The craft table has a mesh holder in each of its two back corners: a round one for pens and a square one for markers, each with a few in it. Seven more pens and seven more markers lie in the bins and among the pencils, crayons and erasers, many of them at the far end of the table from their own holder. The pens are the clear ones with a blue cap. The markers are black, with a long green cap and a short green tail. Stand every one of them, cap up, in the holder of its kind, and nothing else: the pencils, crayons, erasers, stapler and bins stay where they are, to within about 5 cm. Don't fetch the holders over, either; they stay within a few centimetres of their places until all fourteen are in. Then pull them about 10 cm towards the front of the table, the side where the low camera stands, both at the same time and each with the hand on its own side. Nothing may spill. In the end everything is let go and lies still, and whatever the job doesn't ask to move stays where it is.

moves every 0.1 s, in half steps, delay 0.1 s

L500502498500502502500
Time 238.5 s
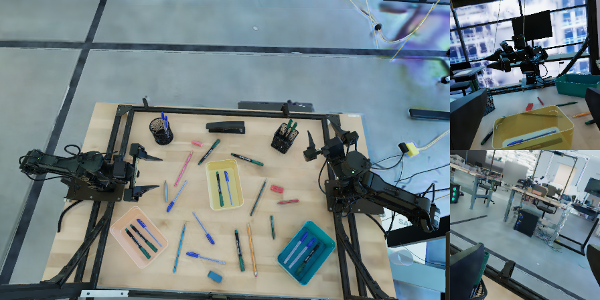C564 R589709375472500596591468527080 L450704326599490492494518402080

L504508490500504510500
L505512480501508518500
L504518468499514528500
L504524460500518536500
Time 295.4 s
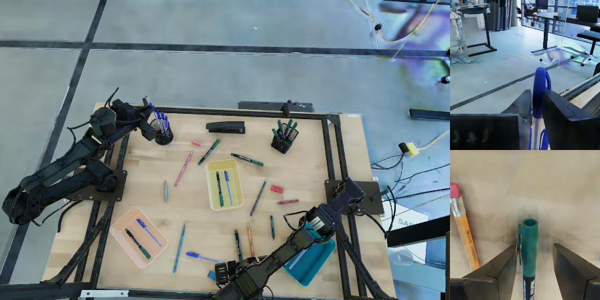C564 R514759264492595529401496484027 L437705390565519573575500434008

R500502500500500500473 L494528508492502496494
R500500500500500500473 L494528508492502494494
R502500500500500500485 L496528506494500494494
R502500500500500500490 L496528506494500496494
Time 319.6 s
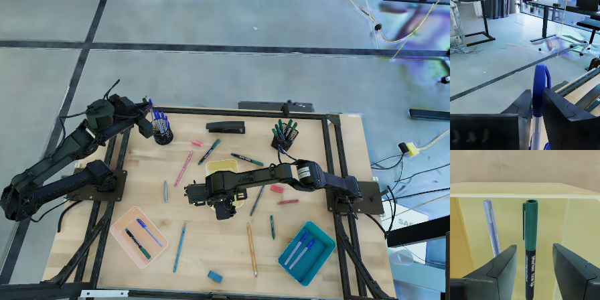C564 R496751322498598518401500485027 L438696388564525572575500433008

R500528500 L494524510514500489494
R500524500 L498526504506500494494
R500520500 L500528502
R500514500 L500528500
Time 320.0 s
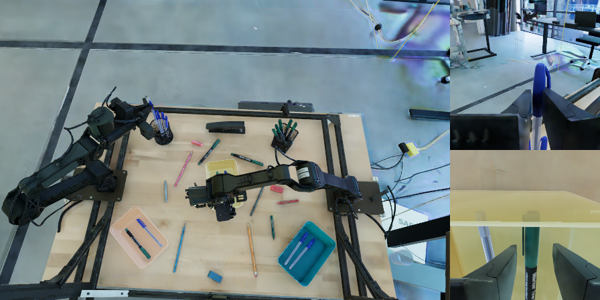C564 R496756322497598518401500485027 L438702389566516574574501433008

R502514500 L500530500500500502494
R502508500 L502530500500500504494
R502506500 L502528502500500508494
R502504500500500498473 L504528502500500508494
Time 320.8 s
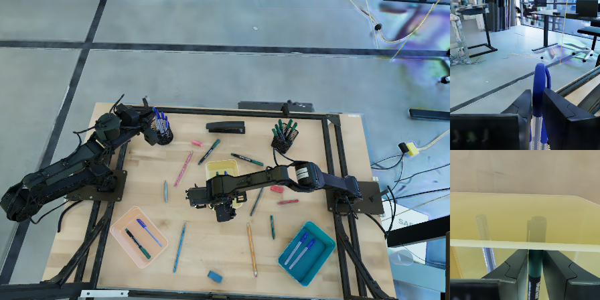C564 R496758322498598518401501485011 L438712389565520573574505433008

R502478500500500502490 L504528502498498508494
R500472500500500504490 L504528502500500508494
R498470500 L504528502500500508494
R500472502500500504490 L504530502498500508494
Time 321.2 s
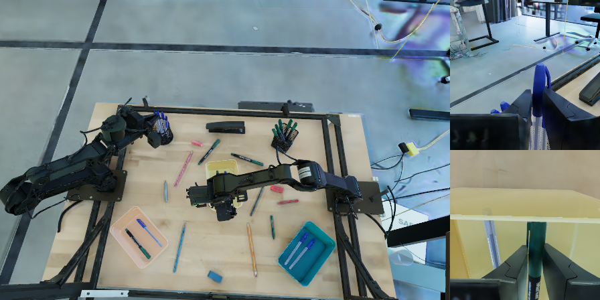C564 R496754322496598518401498485011 L439719390563526573573510433008

R500472500500500506490 L506528500498498508494
R502472500 L504530502498498508494
R498472500500500504490 L506530502500500508494
R498470500500502504490 L506526502
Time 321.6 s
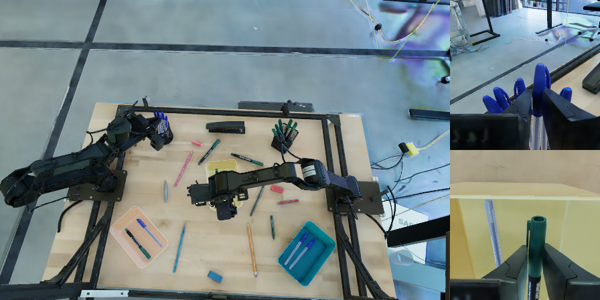C564 R496748322493598518401495485010 L440725390561530573574513433008

R498470500500500506490 L504522500500500504494
R498470500 L502516500
R500470500500500504490 L500514500
R500470500500502506490 L500508500
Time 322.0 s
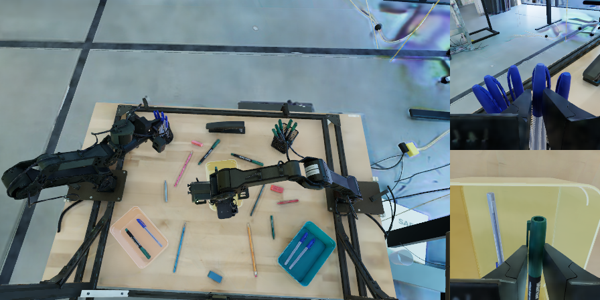C564 R496743322490598518401493485010 L441728390561531573573514433008

R500472500 L500506500
R504472500498516506490 L500504500500500502514
R510472500496530508490 L498502500500500500511
R514474501494538508490 L498498500500498500508
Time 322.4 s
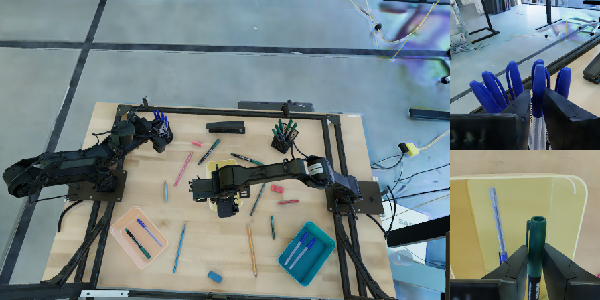C564 R497737322487597519401488495010 L441729390561531573573515433018

R512474499492538506490
R506482502496524504490
R506480500496524504490 L500490500494500504500
R510478500494532506490 L500480500488500511500
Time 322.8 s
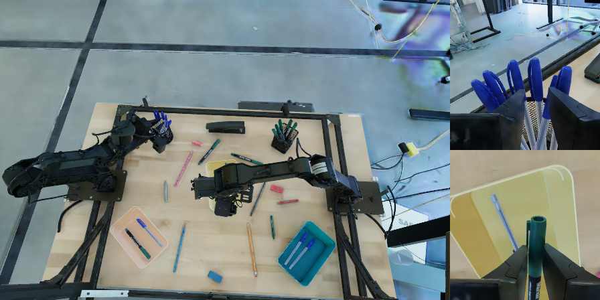C564 R498733322488597519402485514010 L441729390560531573573515434018

R512472499492540508490 L500476498485500515500
R512472499492540508490 L500474500485500513500
R512472499494538508490 L500474500485500513500
R512472501494540508490 L498476500485500513500
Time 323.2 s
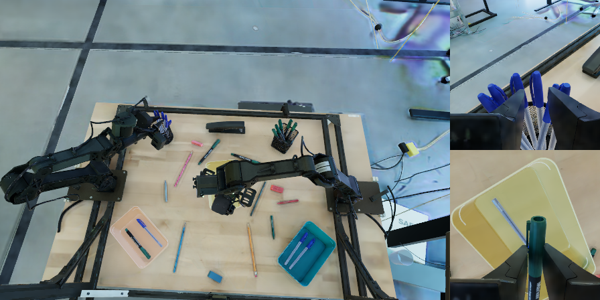C564 R501728323488597519410481539010 L441724390557544569572515432018

R512472501492540508490 L498474498485500513510
R512472501492540508490 L500474498485500513510
R508484500496524504490 L500486500490500508506
R502492498498508502490 L500494500
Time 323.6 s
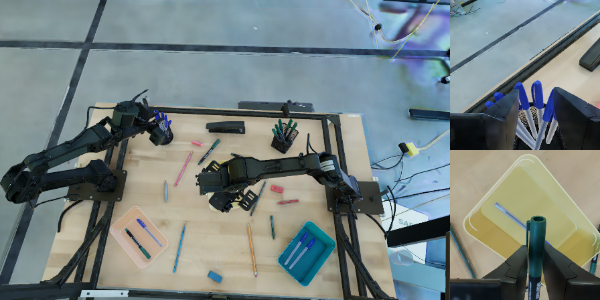C564 R503723323488597519424478561010 L441720389553556564570514430027

hold
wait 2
R502496504500502500490
R507484518500512504491
R518472535498526510490
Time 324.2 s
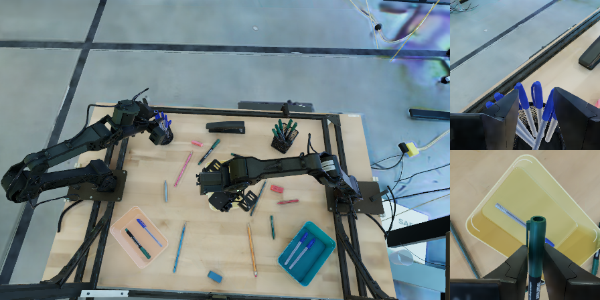C564 R504722323487597519426478563010 L441720389552557564570513430027

R530458551495540516491
R541448562493550522491
R553444570493560526491
R564442575491566528491
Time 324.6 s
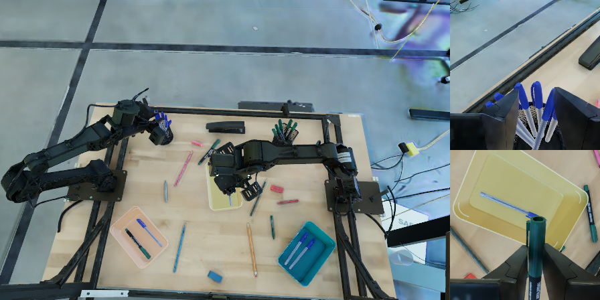C564 R510713334481596521450473582010 L441719389553557564570513430027

R576442576491570530491
R586446574490574535491
R591452568490576537491
R593460562490574537491
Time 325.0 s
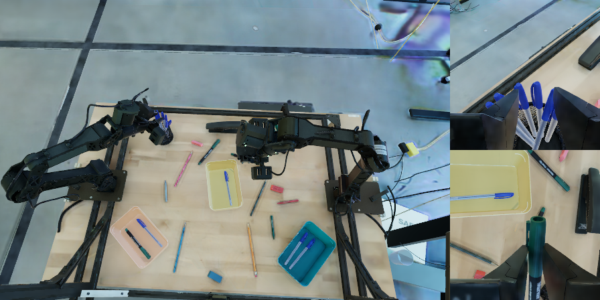C564 R529700350471591529510473596010 L441719389553557563570513430027

R595468553490570537490
R590476546490566537490
R582484536490560535490
R573490526491552528490
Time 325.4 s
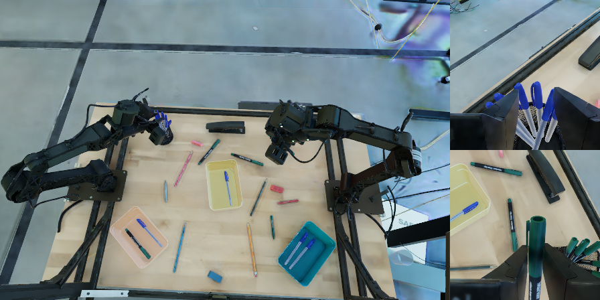C564 R547695359465585539557487581010 L441719389553557564570513430027

R561496519493542524490
R545498512495530518490
R526498507497518512490
R510500504498508504490
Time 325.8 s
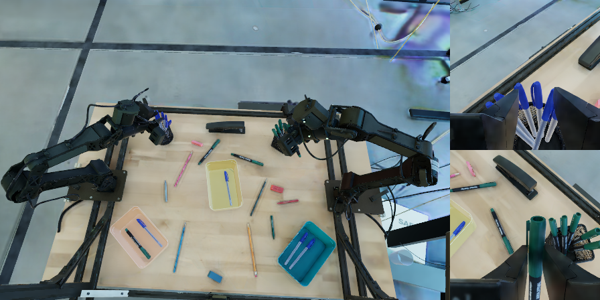C564 R556694362463582544575498566010 L441719389553557564570513430027

hold
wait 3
L500500500
L504502496502504504500
L508504492504508508500
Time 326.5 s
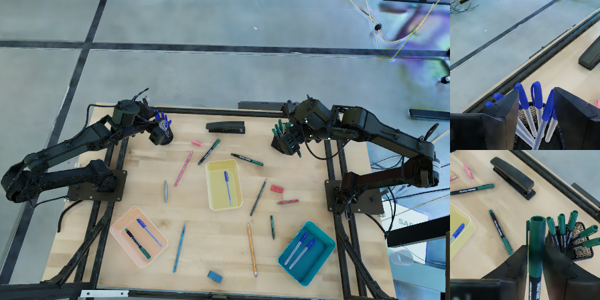C564 R557694362464582544576498565010 L441719389553557563570514430027

L513506485504514510500
L517508481505518514500
L519508477507522518500
L523510473509528522500
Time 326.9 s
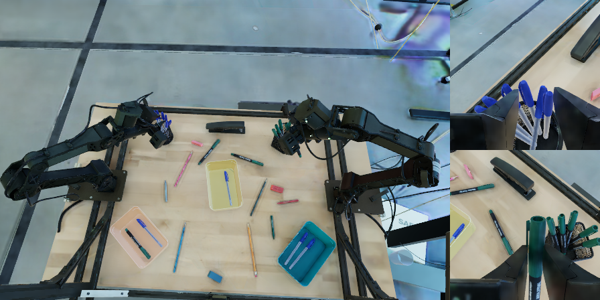C564 R557694362463582544576498565010 L443721386554559560561521424027

L526510467511532523500
L528512461513536525500
L528512459515540527500
L530512455517544527500
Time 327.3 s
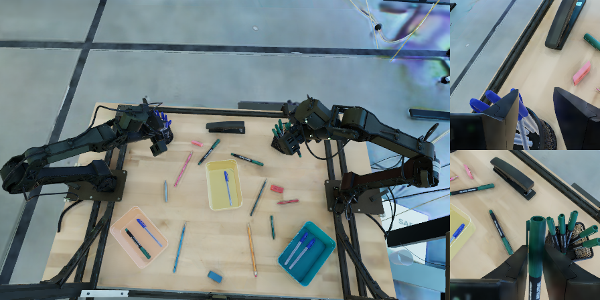C564 R557694362463582544576498565010 L448723379558563552537536414027

L530514449517548529500
L527516445519552529500
L527514441522554531500
L525516437524558531500
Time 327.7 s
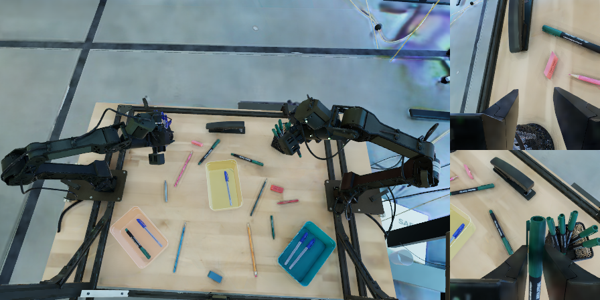C564 R557694362463582544576498565010 L453726369560570539498551414027

L523516433526562531500
L519516431527564529500
L517514427527566529500
L512516423529568527500
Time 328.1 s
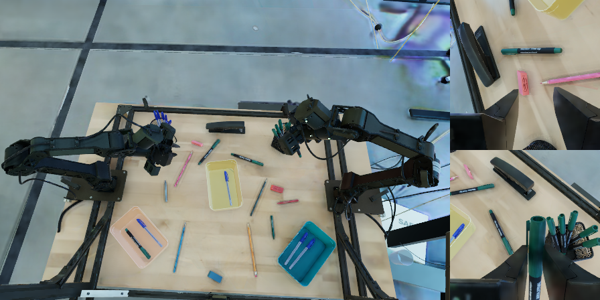C564 R557694362464582544576498565010 L456728356559576526453559435027

L508516424529572527500
L502516424531574525500
L498516424531574523500
L494516422531576521500
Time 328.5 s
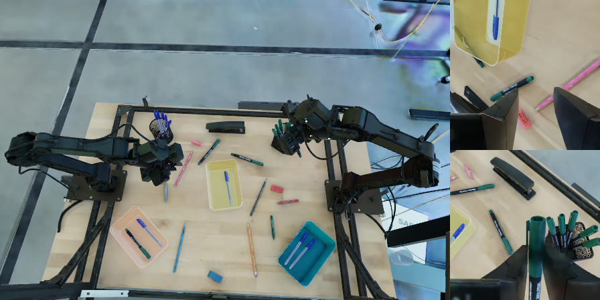C564 R557694362464582544576498565010 L457731342555583513420556480027

L490512424531576521500
L486512425531576519500
L482512427531578517500
L477514429531578515500
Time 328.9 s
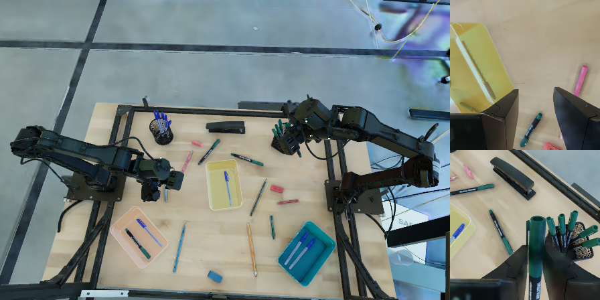C564 R557694362464582544576498565010 L456733327547588503417543536027

L473512431529578513500
L471512435527576513500
L469510439525574511500
L467510444525572511500
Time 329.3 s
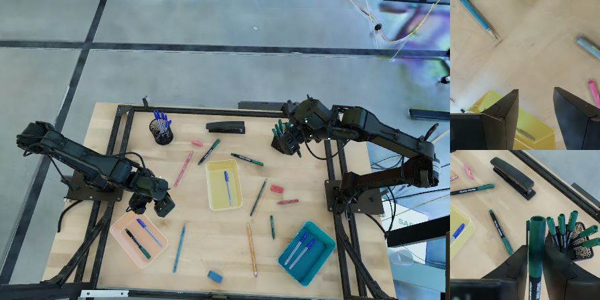C564 R557694362464582544576498565010 L451735315538592496446525581027

L465508448524572509500
L466508452522568507500
L464508456520566507500
L464506460518562507500
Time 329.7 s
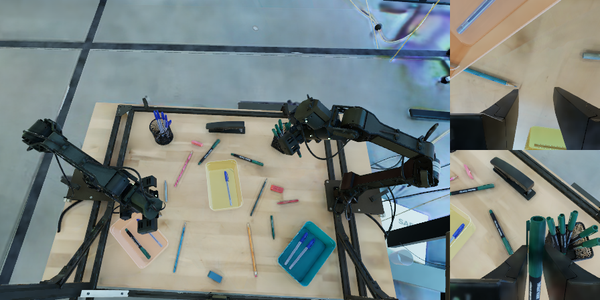C564 R557694362464582544576498565010 L445736304530595494491509599027

L464504464516558505500
L466506468516556505500
L469506471514552503500
L471504477512546503500
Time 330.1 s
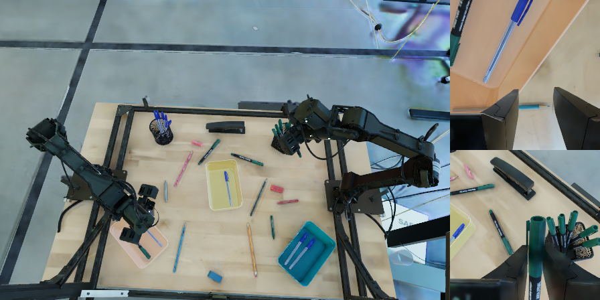C564 R557694362464582544576498565010 L439737297523597494531499595027

L473502479510540504500
L477502483510534504500
L481502485508530502500
L485502489506524502500
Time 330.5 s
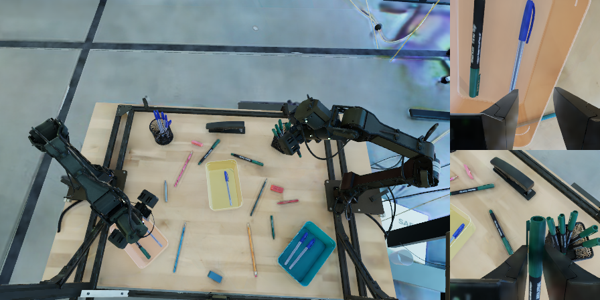C564 R557694362464582544576498565011 L434737293519598495555494583027

L488502495504516502500
L492502496502510502500
hold
hold
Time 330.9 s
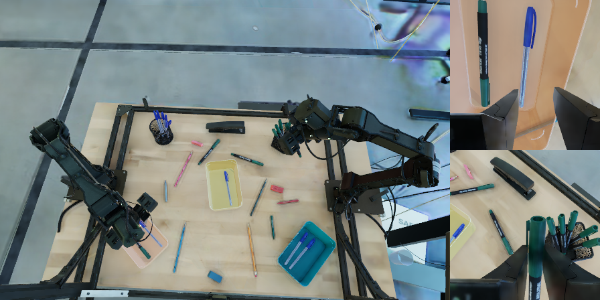C564 R557694362464582544576498565011 L432738292518598495564492577027

hold
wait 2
R505498512508496508490 L494508504
R509498522517494515490 L488518509
R513500527519492519490 L485522511500502498500
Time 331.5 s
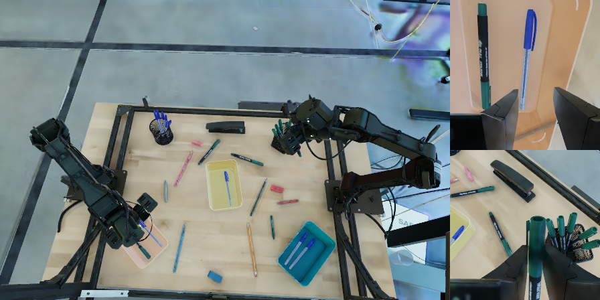C564 R557694363460579546575499566011 L431739292518598495564492577027

R513502525517492519490 L485522511
R513504525517494519490 L486522509498500498500
R511502525519492517490 L488522509498500498500
R513502525519492517490 L488522509
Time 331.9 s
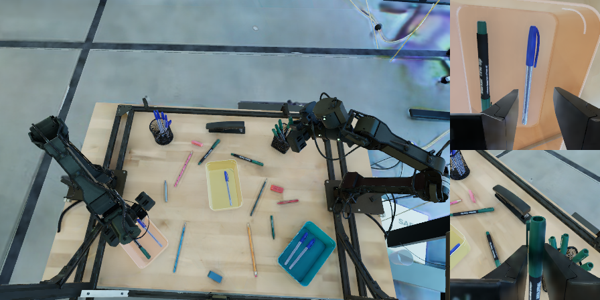C564 R560694369448567553572500570011 L428743294519598494564492576027

R513502525517492519490 L488522509500502498500
R513504525517492519490 L490524508
R511502525519492519490 L492526506498500498500
R513504525519494517490 L494526504
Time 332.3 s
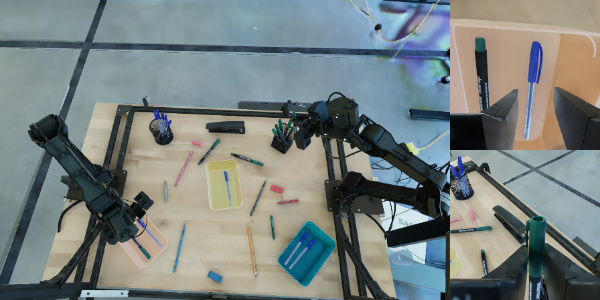C564 R562695374437552557568501573010 L426748296520598493565492575027

R513504525517494517490 L496526504
R513506523517492517490 L498528502
R513506523517492519490 L500528500
R511512521517494517490 L500524500
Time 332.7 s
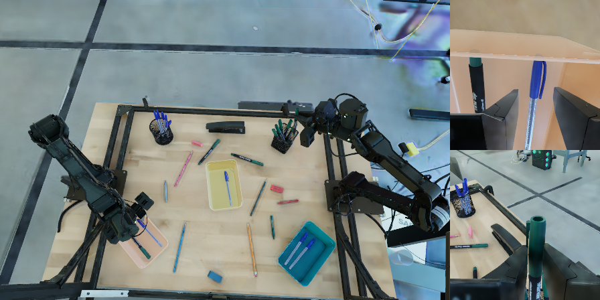C564 R564696380428536559564501577010 L425753296520598493565492576027

R511518519515496513490 L500518500
R507522514510496510490 L500516500
R506524510508496508490 L500516502
R502528504504498504490 L500508500
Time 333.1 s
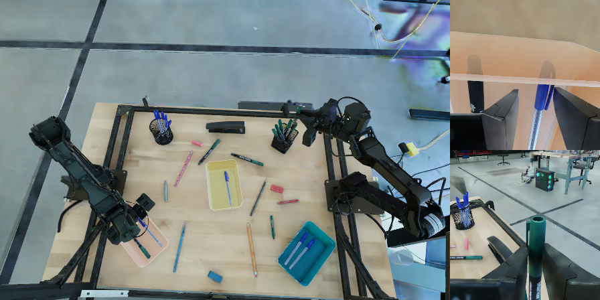C564 R566699383424524560562500579010 L425757296520598492565492576027

R500530502 L498504502
R498532500 L498504504502500500473
R500532500 L498502504502500500473
R496532496502500496490 L498502502502500500486
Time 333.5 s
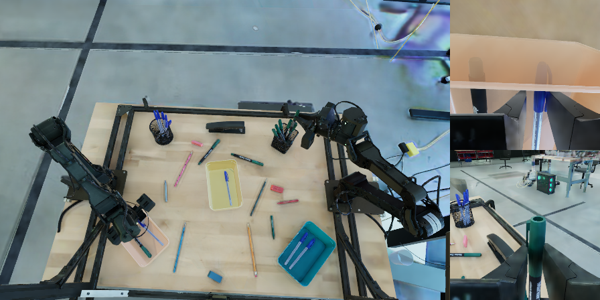C564 R566704383423522560561500579010 L425757296521598492565492576011

R494530494504500494490 L500502502502500500494
R492528494506500494490 L500490502500500500494
R494530494504500494490 L500478502500500500494
R492528494504500494490 L500470500
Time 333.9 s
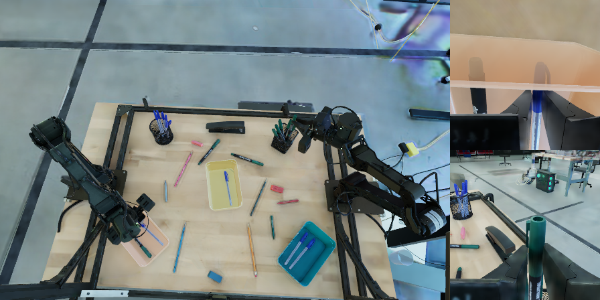C564 R565710382423523560561496579010 L425756296521598493565492576007

R492530494504500494490 L500470498
R492528496506500494490 L502470498
R494528494506500494490 L500470498
R494528494504502494490 L502468498
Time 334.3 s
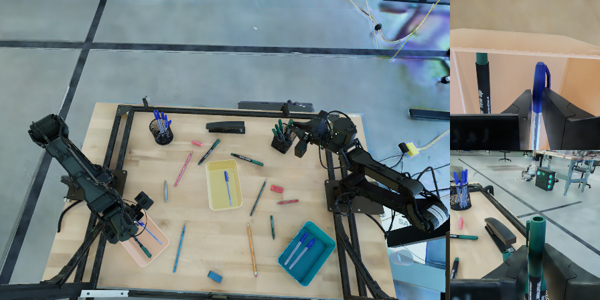C564 R564715381424524561560490579010 L425751296520598493565492576007

R492530494504500492490 L500468498
R494530496504500492490 L502468498
R494530494504500494490 L500470500
R492528494504500494490 L500470498
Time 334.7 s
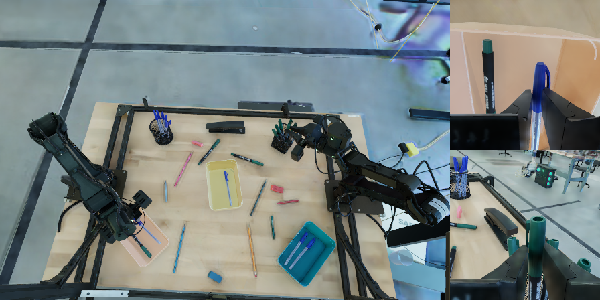C564 R562722380425527561559484579010 L425744296520598493565492575007

R494530496504502494490 L500470498
R496526496504502494490 L500470500
R498524496 L502468500
R498520498 L502480498490456504494
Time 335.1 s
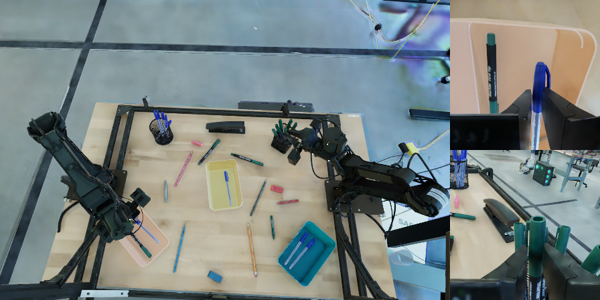C564 R561726379427528562559480578010 L425739296520598493565492575007

R502518500 L500492498480412509494
R500510500 L500498498475386511494
R502506500 L500500500475388511494
R500502500502500500514 L504490500482418509494
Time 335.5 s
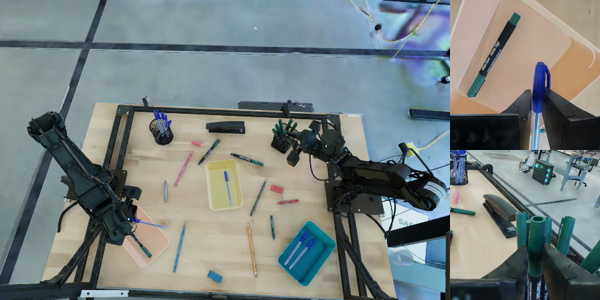C564 R561728379427528563559480578010 L425738297520598494512504599007

R500502500502500498511 L506478498488448505494
R500502500500500498509 L508472498490462504494
R500500500 L508474500490462504494
L506484500494476502494
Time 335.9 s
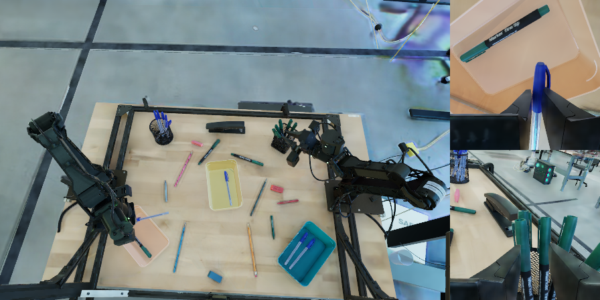C564 R561729378427528562559479578020 L426733297519598493469512594007

R500490500496500494500 L504482498494476502494
R502480500491500488500 L506478498494470502494
R500476500489500485500 L508472498492460504494
R500478500487500485500 L508472498492460504494
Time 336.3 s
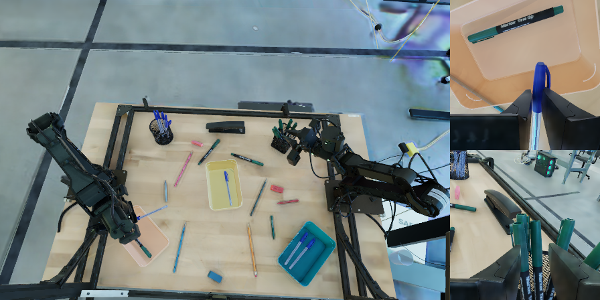C564 R561727379429534561558480579020 L426730297519598493454515587007

R500476500487500485500 L508472500490460504494
R502476500487500483500 L508472500490462502494
R502478498489500483507 L508474498492462502494
R502476498489500485507 L508472498492462504494
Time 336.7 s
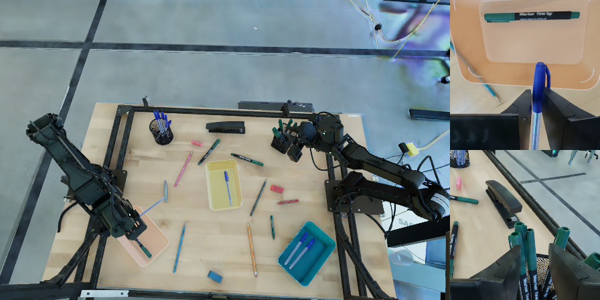C564 R561722379433547558556480581022 L428725297519598493432518571007

R500486500494500490500 L504484498494476502494
L502494500498492500494
hold
hold
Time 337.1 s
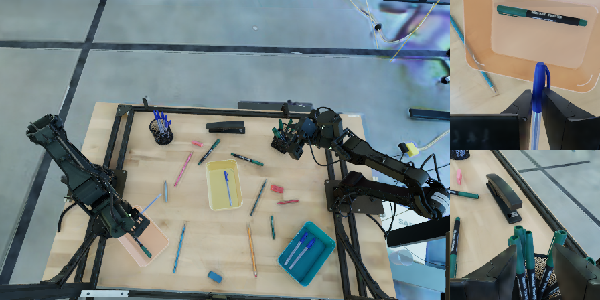C564 R561720379436553556555480581027 L428722296518598493422519560007

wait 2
L502498500498498500494
L508494506496488500494
L519492515494474498494
L529488525492460496494
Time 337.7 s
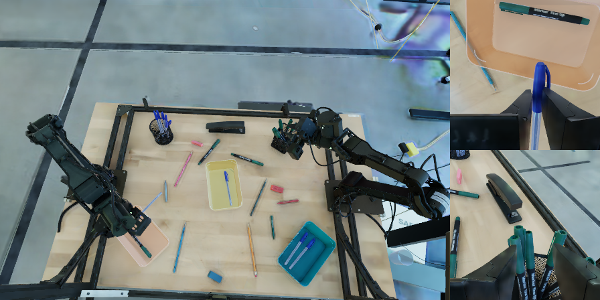C564 R561720379436553556555480581027 L429722297519598493419520556007

L538484534490448496494
L544480542488438497494
L547476552486428495494
L549474562484420491494
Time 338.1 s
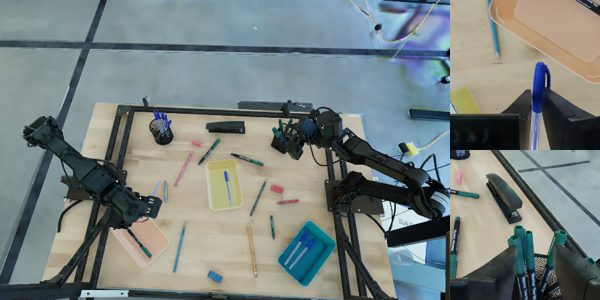C564 R561720379436553556555480581027 L436719304524597494405525520007

L548472574482414491494
L544470584479410489494
L540466590479406487494
L533466597477402485494
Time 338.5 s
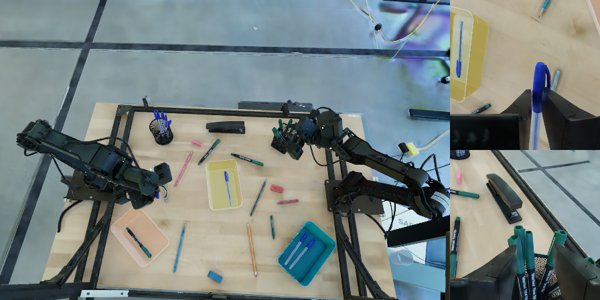C564 R561720379436553556555480581027 L445713318533594500414530460007

L525464603477400483494
L515464605477400481494
L505464606479402479494
L495464604479406477494
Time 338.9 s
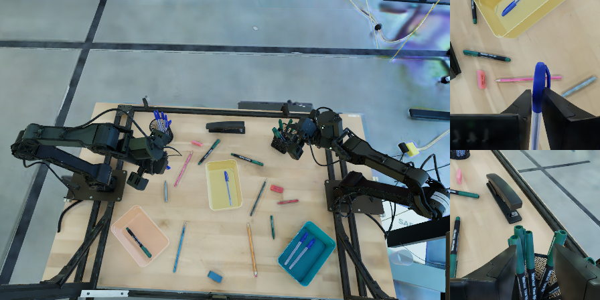C564 R561720379436553556555480581027 L450705340540590515473527408007

L489464601481410475494
L481466595483414475494
L474468585485420477494
L472472577485428477494
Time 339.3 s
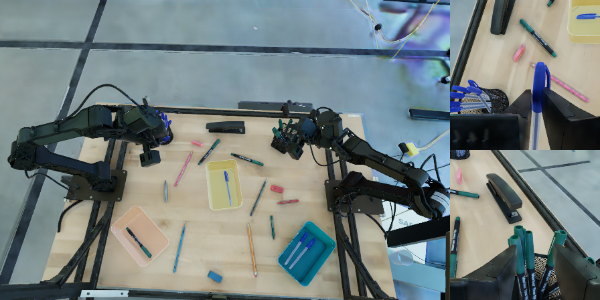C564 R561720379436553556555480581027 L448699358542586530535516408007

L471474567489438479494
L473476555491448480494
L476482541493458484494
L479486531495468488494
